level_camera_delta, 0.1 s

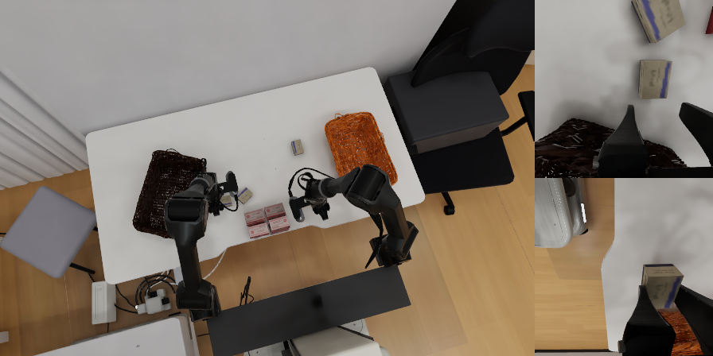R 184 1357 327, 19 98 6, -31 0 95, 35. L -185 1369 339, 0 100 -1, 25 -1 -97, 59. Camera 1428, 0 96 29, 100 0 0

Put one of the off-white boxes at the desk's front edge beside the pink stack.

R523497472501506501465 L500500500500500500501
